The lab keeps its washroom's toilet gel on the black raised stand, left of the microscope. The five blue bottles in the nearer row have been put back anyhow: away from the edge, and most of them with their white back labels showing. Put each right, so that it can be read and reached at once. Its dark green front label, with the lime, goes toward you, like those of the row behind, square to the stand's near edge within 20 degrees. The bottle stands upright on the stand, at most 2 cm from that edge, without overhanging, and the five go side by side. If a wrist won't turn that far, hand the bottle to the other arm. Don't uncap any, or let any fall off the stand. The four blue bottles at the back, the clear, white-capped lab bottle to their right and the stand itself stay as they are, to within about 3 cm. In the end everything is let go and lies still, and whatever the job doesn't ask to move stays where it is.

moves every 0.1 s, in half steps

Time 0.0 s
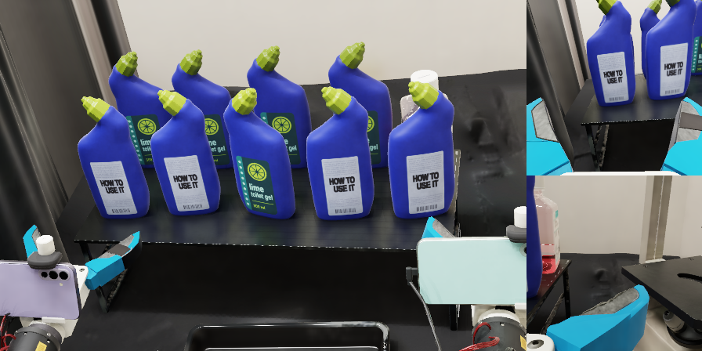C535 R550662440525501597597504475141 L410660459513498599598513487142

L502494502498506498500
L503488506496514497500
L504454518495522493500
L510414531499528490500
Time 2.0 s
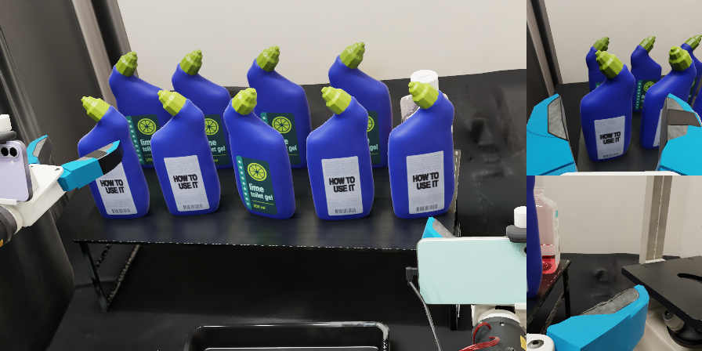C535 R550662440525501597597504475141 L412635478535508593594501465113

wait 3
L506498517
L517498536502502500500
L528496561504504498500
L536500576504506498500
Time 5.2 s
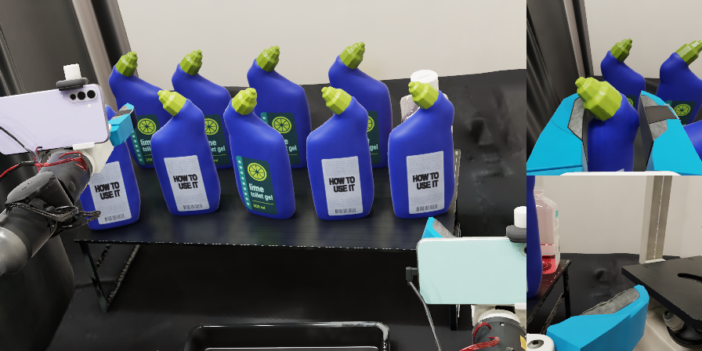C535 R550662440525501597597504475141 L416635497498517599600503502056

L436442474510422503490
L450442468519426504490
L457444465523426505490
L476442473525444507490
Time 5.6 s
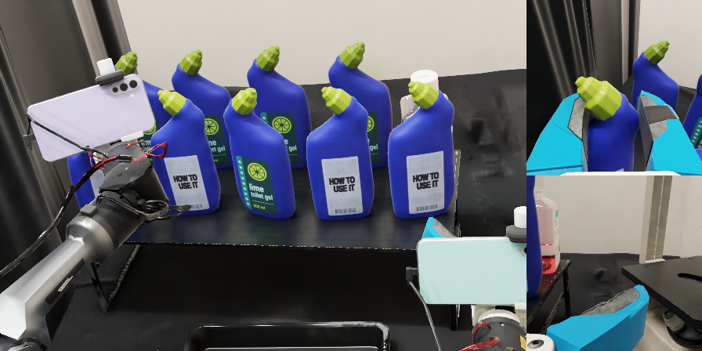C535 R550662440525501597597504475141 L412635495461513591592505539056

L494442483525460507490
L496442486519478506490
L495444489515488504490
L492446487512496502490
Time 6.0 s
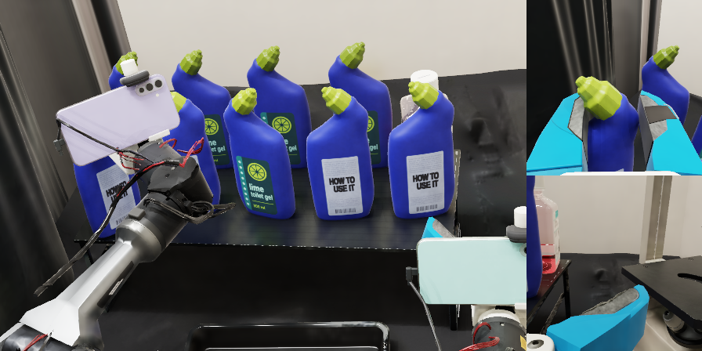C535 R550662440525501597597504475141 L413634495450507586586506550056

L492446487512498500490
L492446487512498500490
L492446487512498500490
L493448489512498500490
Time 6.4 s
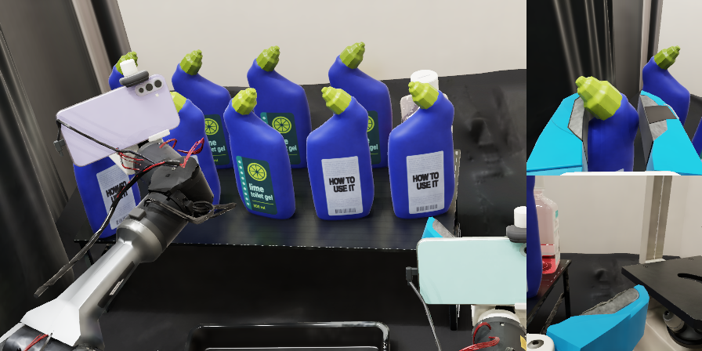C535 R550662440525501597597504475141 L413634495449507586586505551056

L495452489510498501490
L495454491510500501490
L497458492508500501490
L495466493506500501490
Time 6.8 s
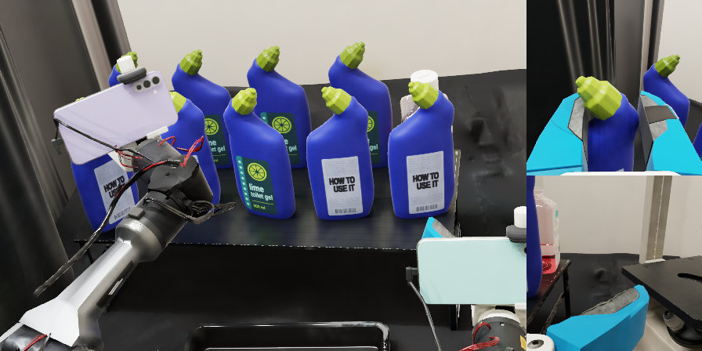C535 R550662440525501597597504475141 L412631494449504586586504551056

L498478496
L500490498
hold
hold
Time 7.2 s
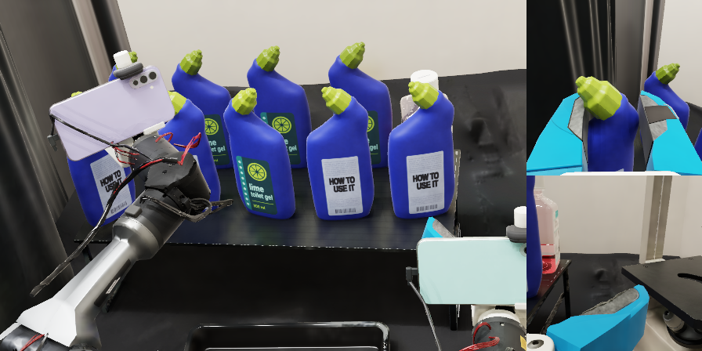C535 R550662440525501597597504475141 L412628494449503586586503551056

hold
L502506500502500498490
L503510496505498495490
L503512496507498493490
L503514494507498493490
L501518496503498496490
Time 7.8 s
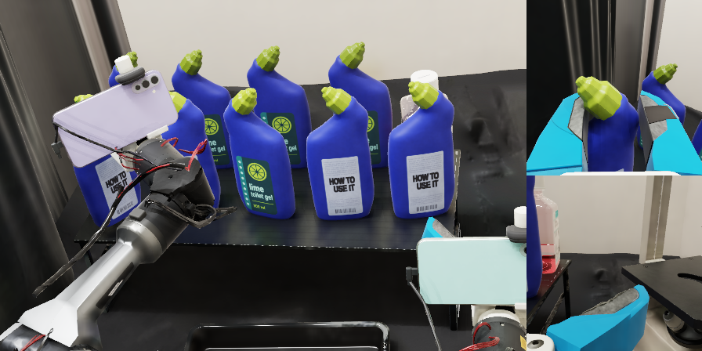C535 R550662440525501597597504475141 L413630493449502586586499551056

L498522496
L494522497
L494522497
L494524499
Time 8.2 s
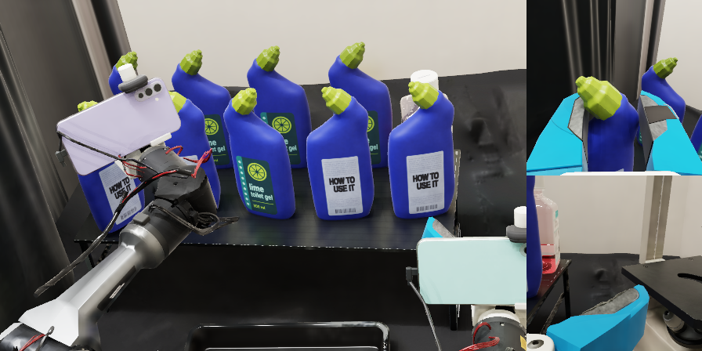C535 R550662440525501597597504475141 L414632493449502586586499551056

L494528499498498498490
L494526499
L494524501
L494522501
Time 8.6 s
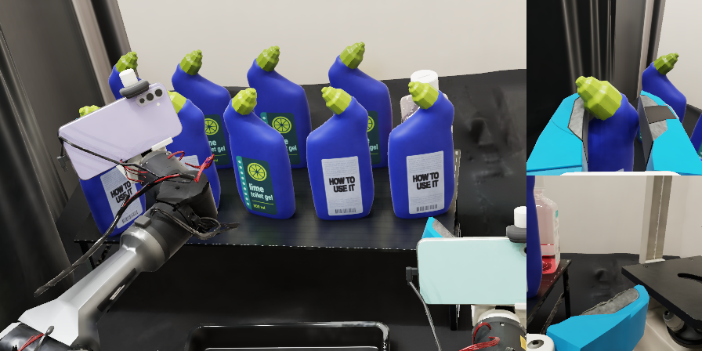C535 R550662440525501597597504475141 L413634493449502586586499551056

L494522501
L494522501498496498540
L494522501496496499540
L494522501496498499540
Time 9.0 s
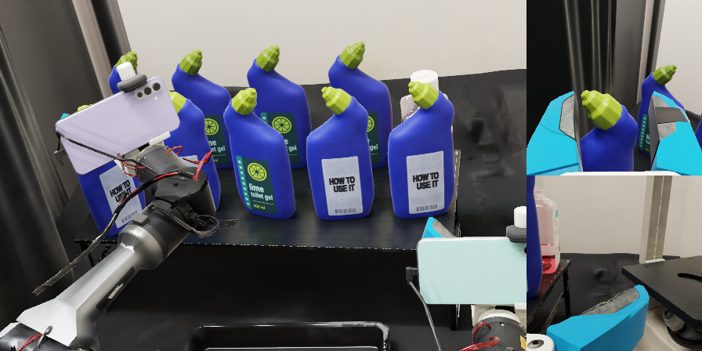C535 R550662440525501597597504475141 L413628493449497586586498551090

L499548504491498495529
L503568510487498496514
L503570510488498498505
L503558508490498497500
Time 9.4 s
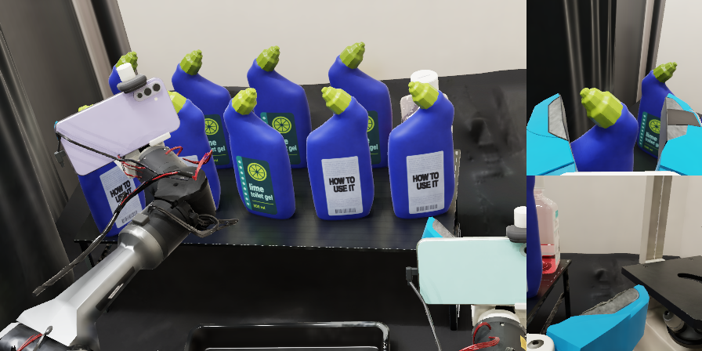C535 R550662440525501597597504475141 L413632493449500586586499551112

L499536504494498499500
L496512501
L504496501496514497500
L511492507491530495500
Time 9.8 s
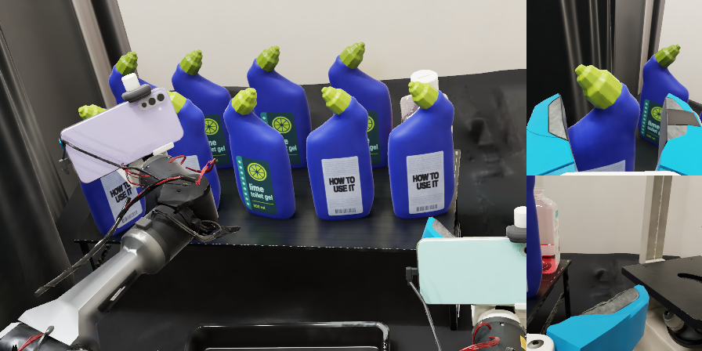C535 R550662440525501597597504475141 L414637493450505587587501550112

L525488509487554492500
L532478512487570492500
L535472506489578493500
L542472501494580497500
